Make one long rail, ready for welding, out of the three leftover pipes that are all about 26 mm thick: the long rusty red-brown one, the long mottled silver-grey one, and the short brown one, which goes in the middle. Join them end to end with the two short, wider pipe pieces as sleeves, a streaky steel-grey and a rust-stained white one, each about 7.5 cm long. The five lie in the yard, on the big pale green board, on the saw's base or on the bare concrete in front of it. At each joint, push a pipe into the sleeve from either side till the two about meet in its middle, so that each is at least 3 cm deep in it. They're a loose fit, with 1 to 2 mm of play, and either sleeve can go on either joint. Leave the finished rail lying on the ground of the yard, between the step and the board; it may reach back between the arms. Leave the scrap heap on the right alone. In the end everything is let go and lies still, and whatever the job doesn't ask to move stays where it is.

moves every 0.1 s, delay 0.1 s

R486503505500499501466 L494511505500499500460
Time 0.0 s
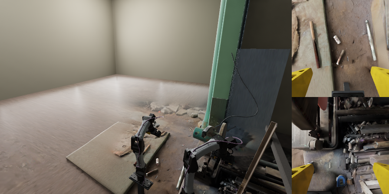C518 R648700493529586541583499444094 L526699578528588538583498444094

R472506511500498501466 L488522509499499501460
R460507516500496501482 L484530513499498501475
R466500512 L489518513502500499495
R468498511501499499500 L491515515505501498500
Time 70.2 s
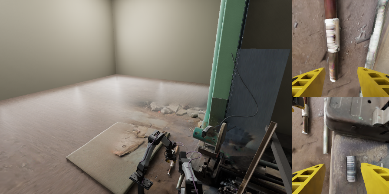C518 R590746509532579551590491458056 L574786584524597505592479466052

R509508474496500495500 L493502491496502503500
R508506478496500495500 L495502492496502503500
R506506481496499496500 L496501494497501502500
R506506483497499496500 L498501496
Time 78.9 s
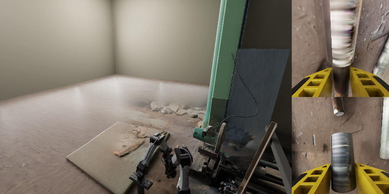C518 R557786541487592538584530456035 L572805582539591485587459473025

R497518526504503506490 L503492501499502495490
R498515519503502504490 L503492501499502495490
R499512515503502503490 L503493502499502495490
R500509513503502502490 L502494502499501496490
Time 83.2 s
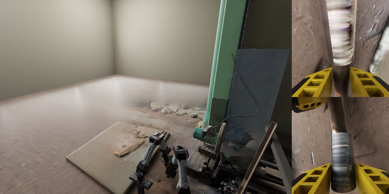C518 R560798552485590540582534454035 L573803582542589482585454473025

R499497504
R499497504
R499497504
R500498503
hold
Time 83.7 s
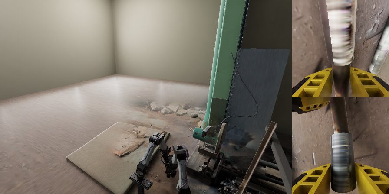C518 R560797554484590541582535455035 L573803582542589482585454473025

hold
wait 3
R499503501
R499506502501500500490
R499507502
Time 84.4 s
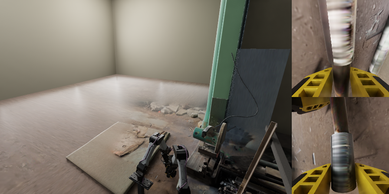C518 R560798553484590540582534455035 L573803582542589482585454473025

R499506503
R499504504
R500503505504500500490
R500502506505500499490
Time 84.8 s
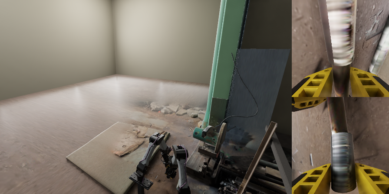C518 R560800554484590540582534455035 L573803582543589482585454473025

R501501506507500498490
R502501505508500497490
R501501502507500497490
R502501502505500498490
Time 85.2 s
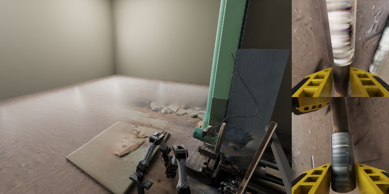C518 R560800555484588545582537457035 L573803582543589482585454473025

R502500502504500498490
R502500502503500498490
R501500501503500498490
R502500501
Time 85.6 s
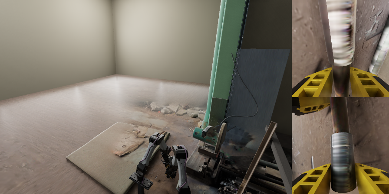C518 R560800555485587546583537458035 L573803582543589482585454473025

R502500501
R501499501
hold
hold
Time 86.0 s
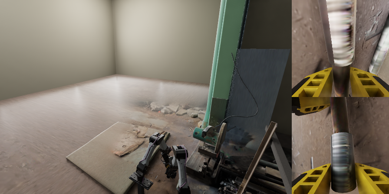C518 R560800555485587547583537458035 L573803582543589483584454473025

hold
hold
hold
R501500502502501499490
R502501504504501498490
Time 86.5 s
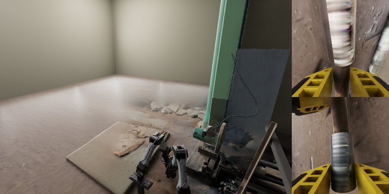C518 R560800555486587548583536458035 L573803582543589483584454473025

R503503506508501497490
R503504508511501496490
R503504510511501496490
R503503512511500496490
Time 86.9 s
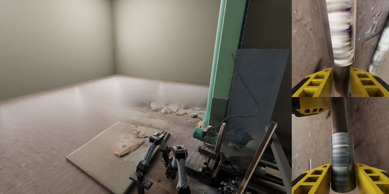C518 R561802556489583554584537460035 L573803582543589483584454473025

R504502511509500497490
R503503510508500497490 L499501500501501501490
R503504510506499498490 L499502501502501500490
R503504510505500498490 L499503501503500500490
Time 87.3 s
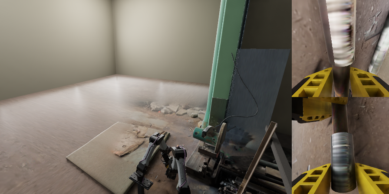C518 R562803559492578561585537464035 L573803582543589483584454472025

R503504509504499498490 L499503501503500500490
R502505509504499499490 L499504501504500499490
R503505510504499499490 L499504502504500499490
R503506511504499499490 L499504502505500499490
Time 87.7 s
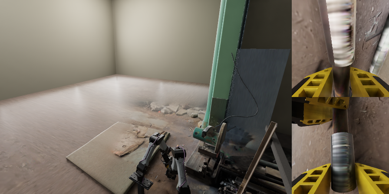C518 R562804560493576564586537466035 L573803582544589484584454471025

R502505511504499499490 L499504502504500499490
R502503508 L500503502504499499490
R501501506 L500502501503499500490
R501500504 L500502501
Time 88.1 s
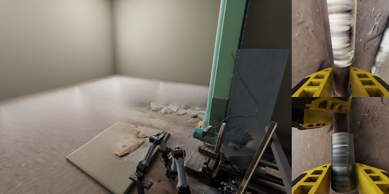C518 R563805562494575566587537467035 L573804583544589486584454470025

R501501503
R501501504
R500501504
R500500503
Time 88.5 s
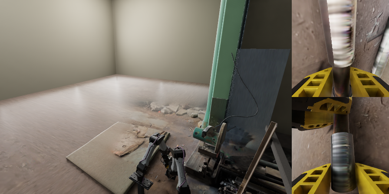C518 R563805562494575566587537467035 L573804583544589487584454470025

R500499503
R500499502
R499499502
R499499502
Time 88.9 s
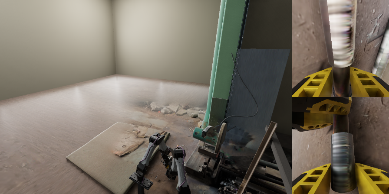C518 R563806563493575566587537467035 L573804583544589488584455470025

hold
hold
hold
R500499500500500500518 L500500500500501499525
R500499500500500500518 L500499500500501500525
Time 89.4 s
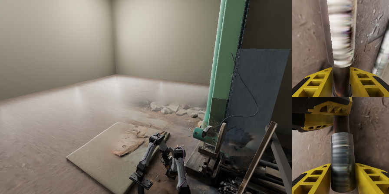C518 R563805563493574567587538468045 L573803584545589489584454470039

R500499499500500500515 L499500499499501500518
R500501496 L496505495497500502500
R500501494 L493507493496500503500
R501499493 L492506493496500503500
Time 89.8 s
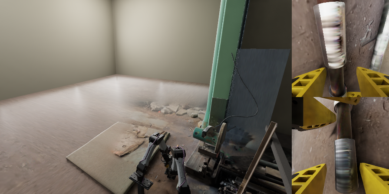C518 R563804564493573568587538468052 L574802585546588491583454468048

R503490490 L484491495496500503500
R505482486 L477477497496500502500
R507476485 L470467497500498502500
R507474487 L465463498505496502500
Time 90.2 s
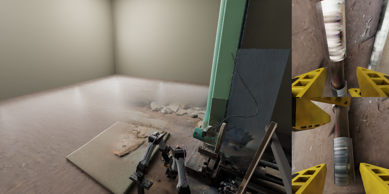C518 R565800563494573568586538467052 L571796585546588492583454468048

R504483488 L469475494505496504500
R505488487495499499500 L467481492507495505500
R506490486494499497500 L464484493510493506500
R507491487494499497500 L464486494510493506500
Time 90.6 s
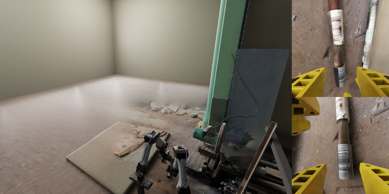C518 R567794562494572569587538468052 L563785582546589500584456467048

R508491489494500492500 L466480501513492504500
R509494489493501486500 L467478505515491503500
R509496490492502485500 L467482503513491504500
R512492495492503481500 L477491503508493504500
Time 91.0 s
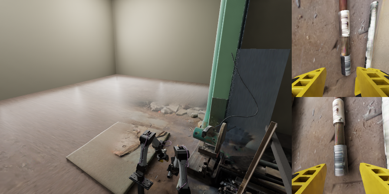C518 R570791561502575566589529465052 L553776580545588516586462467048

R513488499492503478500 L487500505504495504500
R517487500492503474500 L491508503500496504500
R519487499492504472500 L491510501499497504500
R521489498491504471500 L492510501499497503500
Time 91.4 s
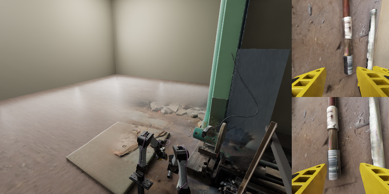C518 R573788563519575563592508463052 L552774581544587520587464466048

R522490498490505471500 L492510500499497503500
R523492499490505471500 L493509500499498503500
R523497498489505470500 L495508499498498502500
R530504502489504477500 L498505500
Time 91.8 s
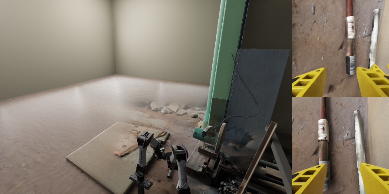C518 R578783567540569560590484459052 L550775581542588521588466468048

R533506506490503485500 L499503499
R533504510493502491500
R525503506495502494500
R518506505495500496500
